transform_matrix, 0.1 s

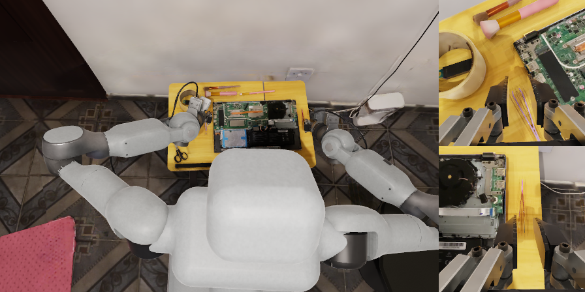R 469 -280 75, 57 6 -82, 9 -100 0, 20. L 491 129 70, 53 -17 -83, -33 -94 -2, 19. Camera -36 53 1285, 30 1 -95, 5 -100 0
right matrix: 0.817 0.092 0.569 0.469 0.073 -0.996 0.056 -0.280 0.571 -0.004 -0.821 0.075; gripper: 0.020
left matrix: 0.783 -0.331 0.527 0.491 -0.287 -0.943 -0.167 0.129 0.552 -0.021 -0.834 0.070; gripper: 0.019

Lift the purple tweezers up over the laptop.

right matrix: 0.818 0.092 0.569 0.469 0.073 -0.996 0.056 -0.280 0.571 -0.004 -0.821 0.075
left matrix: 0.814 -0.197 0.547 0.464 -0.169 -0.980 -0.101 0.127 0.556 -0.010 -0.831 0.068
